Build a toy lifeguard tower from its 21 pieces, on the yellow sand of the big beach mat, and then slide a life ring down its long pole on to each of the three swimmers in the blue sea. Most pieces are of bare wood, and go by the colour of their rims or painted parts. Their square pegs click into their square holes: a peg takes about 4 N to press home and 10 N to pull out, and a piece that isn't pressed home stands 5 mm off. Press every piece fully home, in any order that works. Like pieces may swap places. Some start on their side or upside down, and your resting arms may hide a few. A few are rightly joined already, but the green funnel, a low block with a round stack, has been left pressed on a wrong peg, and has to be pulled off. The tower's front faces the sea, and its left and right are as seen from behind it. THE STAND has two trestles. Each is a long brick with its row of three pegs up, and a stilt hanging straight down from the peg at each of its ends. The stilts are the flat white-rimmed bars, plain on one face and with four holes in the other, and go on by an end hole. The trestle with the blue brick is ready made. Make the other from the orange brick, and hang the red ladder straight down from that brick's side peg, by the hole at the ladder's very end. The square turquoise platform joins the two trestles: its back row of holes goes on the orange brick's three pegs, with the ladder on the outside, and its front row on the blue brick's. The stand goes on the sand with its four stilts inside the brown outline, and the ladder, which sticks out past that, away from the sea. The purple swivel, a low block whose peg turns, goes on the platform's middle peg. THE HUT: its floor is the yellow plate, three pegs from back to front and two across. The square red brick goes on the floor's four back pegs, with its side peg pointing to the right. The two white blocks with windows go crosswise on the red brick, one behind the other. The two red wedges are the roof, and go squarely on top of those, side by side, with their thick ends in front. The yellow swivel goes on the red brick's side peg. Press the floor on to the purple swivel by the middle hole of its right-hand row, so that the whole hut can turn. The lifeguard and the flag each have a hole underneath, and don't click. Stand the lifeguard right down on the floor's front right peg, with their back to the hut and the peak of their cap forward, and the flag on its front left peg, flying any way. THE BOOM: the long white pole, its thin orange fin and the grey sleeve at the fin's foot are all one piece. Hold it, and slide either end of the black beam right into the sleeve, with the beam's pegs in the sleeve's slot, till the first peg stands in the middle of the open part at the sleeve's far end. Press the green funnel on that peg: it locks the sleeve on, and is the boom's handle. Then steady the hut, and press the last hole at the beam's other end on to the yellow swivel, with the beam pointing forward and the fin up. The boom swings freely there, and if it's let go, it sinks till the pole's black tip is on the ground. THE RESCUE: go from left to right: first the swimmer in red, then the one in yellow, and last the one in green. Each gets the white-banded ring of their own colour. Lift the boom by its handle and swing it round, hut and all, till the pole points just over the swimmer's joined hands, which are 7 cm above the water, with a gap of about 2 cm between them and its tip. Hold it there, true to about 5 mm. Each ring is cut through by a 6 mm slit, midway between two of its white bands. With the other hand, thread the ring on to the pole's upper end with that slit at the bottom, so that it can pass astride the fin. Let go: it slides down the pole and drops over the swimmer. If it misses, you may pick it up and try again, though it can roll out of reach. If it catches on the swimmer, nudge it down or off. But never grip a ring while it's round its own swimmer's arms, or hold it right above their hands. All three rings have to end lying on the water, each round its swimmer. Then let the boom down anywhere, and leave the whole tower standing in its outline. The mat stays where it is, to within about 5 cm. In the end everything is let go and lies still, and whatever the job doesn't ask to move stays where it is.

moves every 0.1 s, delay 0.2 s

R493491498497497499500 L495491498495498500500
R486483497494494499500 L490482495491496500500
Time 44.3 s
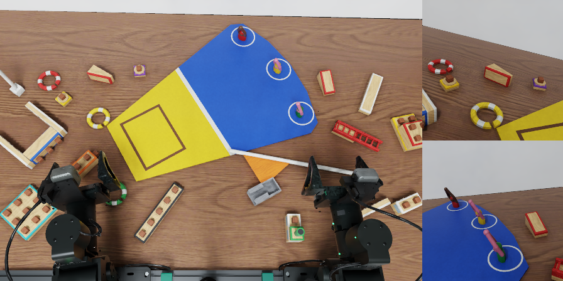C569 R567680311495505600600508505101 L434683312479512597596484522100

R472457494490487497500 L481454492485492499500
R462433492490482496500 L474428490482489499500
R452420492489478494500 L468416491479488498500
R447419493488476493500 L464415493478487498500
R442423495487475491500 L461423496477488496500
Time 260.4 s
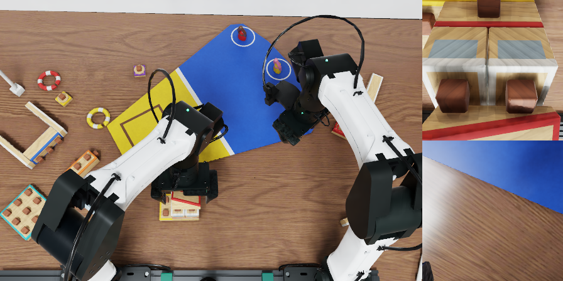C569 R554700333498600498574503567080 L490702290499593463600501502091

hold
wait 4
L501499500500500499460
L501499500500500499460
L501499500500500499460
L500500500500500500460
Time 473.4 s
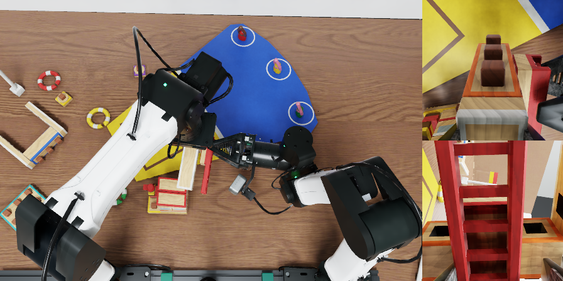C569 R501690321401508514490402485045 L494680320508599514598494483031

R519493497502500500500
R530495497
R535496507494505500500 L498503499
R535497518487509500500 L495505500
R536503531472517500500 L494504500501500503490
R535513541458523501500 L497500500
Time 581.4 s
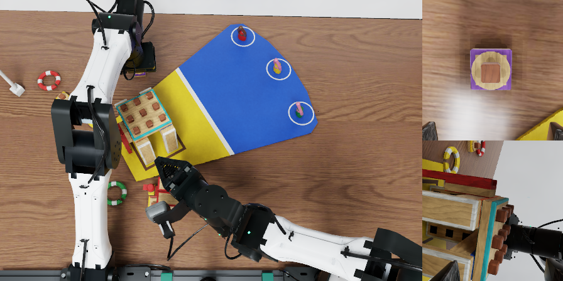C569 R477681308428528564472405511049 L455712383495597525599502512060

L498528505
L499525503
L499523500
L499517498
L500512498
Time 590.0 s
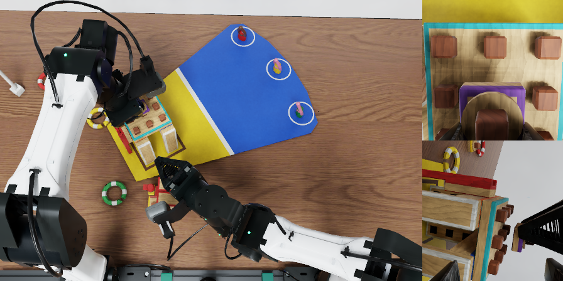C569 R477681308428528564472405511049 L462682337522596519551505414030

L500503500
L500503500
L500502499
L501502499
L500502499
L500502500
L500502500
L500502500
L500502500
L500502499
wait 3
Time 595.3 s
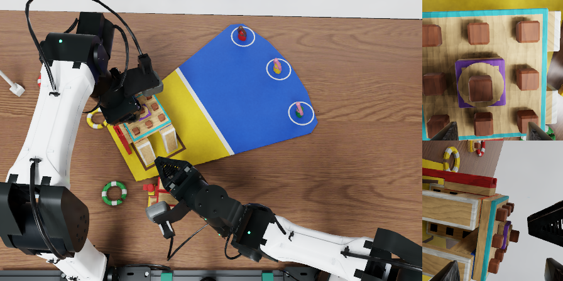C569 R477681308428528564472405511049 L461680334522597508549496413037

L497489506504499500500
L497489505504499500500
L497489506505499500500
L497489505504499500500
L497489505504499500500
L497489505504499500500
L497489506505499500500
L497489505504499500500
L497489505504499500500
L497489506504499500500
L497489506505499500500
L497489505505499500500
L497489505504499500500
L497489505504499500500
L497489505504499500500
L497489505504499500500
L497489505504499500500
L497489506504499500500
L497489506505499500500
L497491504504499500500
L497493503503499500500
L497493503503499500500
R498493505495500501540 L491497509500493501522
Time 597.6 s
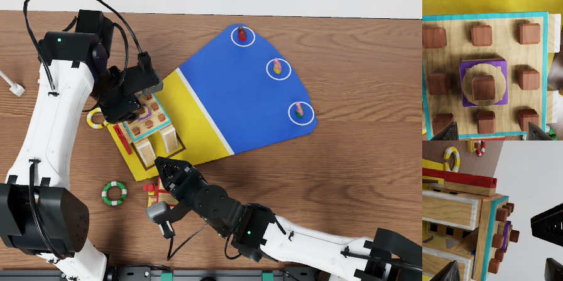C569 R477681308428528564472405511049 L461678334522597509549497413037

R496485509490500503540 L486501515498486502522
R496471510478499506522 L472502525496471503511
R497457510468500510500 L462501530495459504500
R505451502458502514500 L452506535497448505500
R510453493452504516500 L447512536499442506500
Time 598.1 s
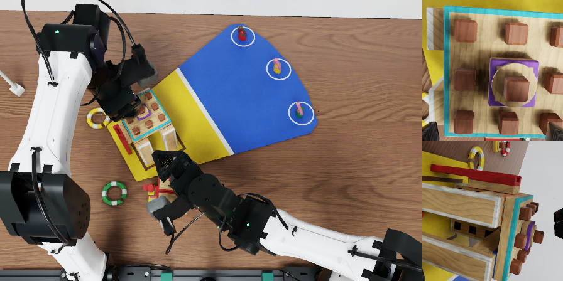C569 R479684310432544559465410527090 L457680339519598509561495421058

R516490485446508514500 L444522534499439506500
R517524480442511510500 L441527531500438506500
R519548475440513507500 L439530527501437506500
R519555473440515507500 L438529523502436506500
R516553472446515506500 L437530518503436505500
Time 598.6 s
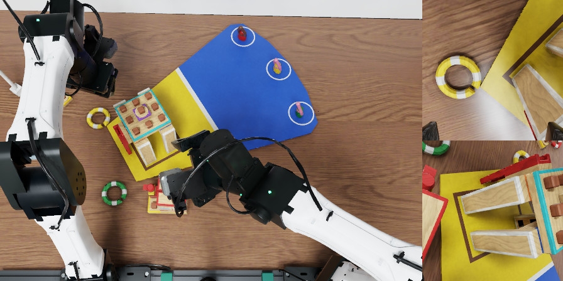C569 R487682307433567532480443579091 L438690354505599513598498479058

R512549471451514505500 L436530516505436506500
R499531475466509505500 L439533510505439506500
R491517480478505505500 L444537504504443506500
R491507487487502504500 L456526504505457505500
R496506489491501502500 L467516504506468504500
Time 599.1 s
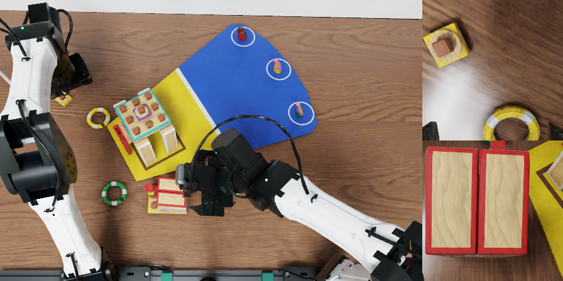C569 R491700299430572505499492600091 L416705363489598514585502552058

R499506490494500500500 L479506502505481504500
R500506491495499500500 L486502500503489503500
R500505492496499500500 L491503497500494502500
R500505493496499500500 L492502497500496502500
R500505493496499500500 L492502497500496502500
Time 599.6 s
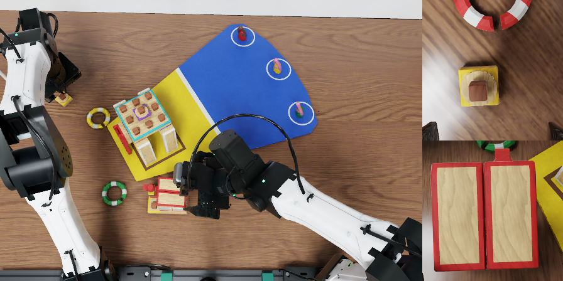C569 R490700298429570503502498600091 L407710366482597516566500575058

R500505493496499500500 L492502497500496503500
R500505494497499500500 L492502497500497503500
R500505493497498500500 L492502497499497502500
R500505493497498500500 L492501497499497502500
R500505493497498500500 L492501497500497502500
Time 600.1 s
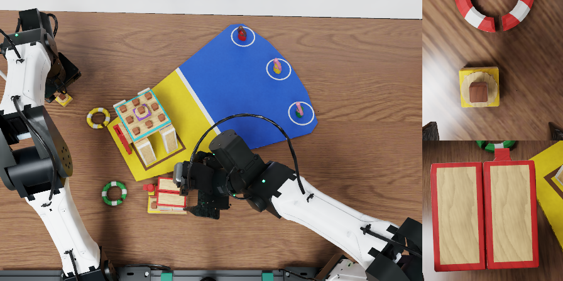C569 R490700298429570503502499600091 L407710366482597516565499576058

R500505493497498500500 L492501498500497502500
R500505494497498500500 L492501497499497502500
R500504495497499500500 L493501497499497502500
R500503496 L493501498500497502500
R500502497 L492501498500497502500
R500502497 L493501497500497502500
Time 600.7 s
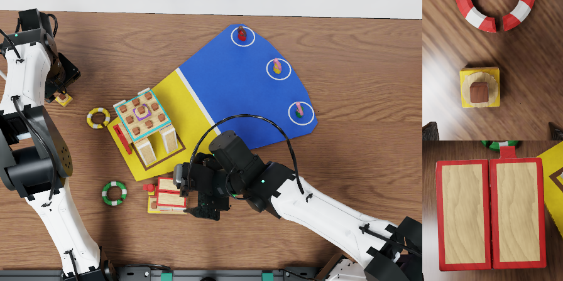C569 R490701297429570501501500600091 L407710366482597516565499576058

R500502498 L493501497499497502500
R500502498 L493501497499497502500
R500502498 L493501498500497502500
R500502498 L493501498500498502500
R500502498 L493501498499498502500
R500502498 L493501497499498502500
L493501498500498502500
L492501498500498503500
L493501497499498502500
L493501497499498502500
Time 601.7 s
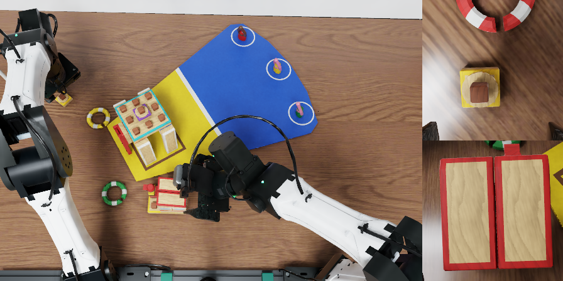C569 R490701296429570500501502600091 L407710366482597516564499576058

L493501498500498502500
R497502500 L491505498499497502500
R494504500 L490509498499497502500
R488510499 L487517500499497502500
R484514500 L485524501499497502500
R483518500 L485529500499497502500
R484519502 L486531498498497502500
R487515504501503499500 L489527497498498502500
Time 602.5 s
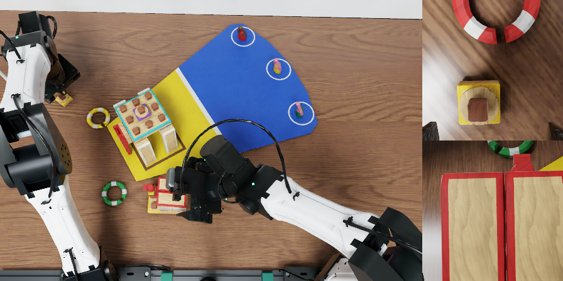C569 R485705295427569498499502600091 L405714368482597517564499577058

R490511505501503498500 L490523497498498502500
R494505506501503499500 L491516496498498502500
R496501506502502499500 L492511496498498502500
R497497507503502500500 L492507496
R497496507503502500500 L492506496
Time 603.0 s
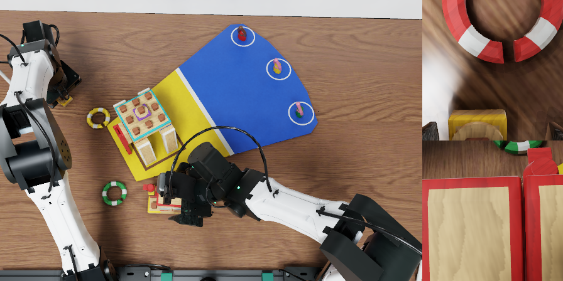C569 R480711294428570497499504600091 L403722369482597516563499578058

R497496507503502500500 L492505496
R497496507503502500500 L493505496
R497496507503502500500 L492505496
R497496507503502500500 L493505496
R497496507503502500500 L493505496
R497496507503501500500 L493505496
R497496507 L493505496
R497496507503501500500 L493505496
R497496507503501501500 L493504496
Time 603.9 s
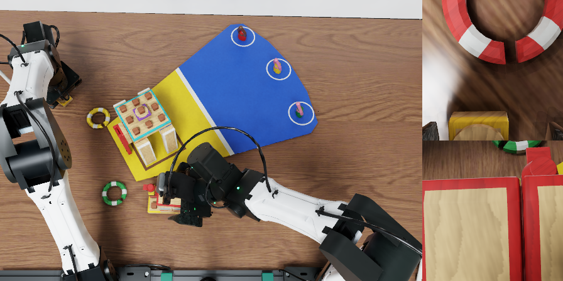C569 R480711294429570497500504600091 L403723369482597515563499578058

R497496507503501501500 L495503497
R497496507 L497502499
R498497506
R498497506
R498497506
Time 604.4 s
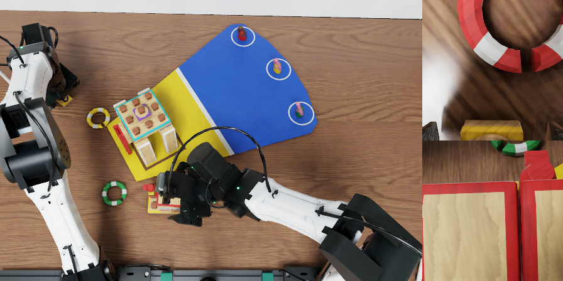C569 R480711295428570498500503600091 L401724368480597514562501579058

R498497506
R498497506
R498497505
R498496505
R498496504
R498496504
R498496504
R498496503
